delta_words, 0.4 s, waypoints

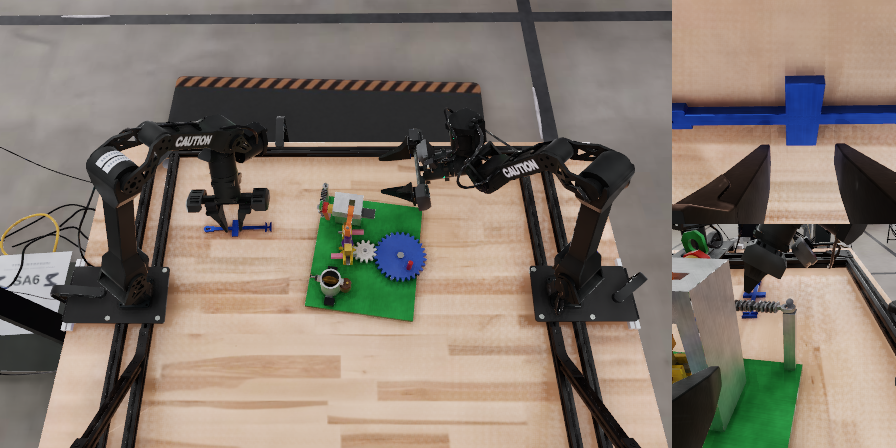R 106 928 550, -97 25 -3, -3 1 100, 79. L -243 1016 465, 1 87 -49, 100 0 2, 27. Camera 1042, 0 91 42, 100 1 0

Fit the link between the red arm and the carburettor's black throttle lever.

R right 0 tipaway 0 open 1 L down 11 near 6 tipaway 0 close 1
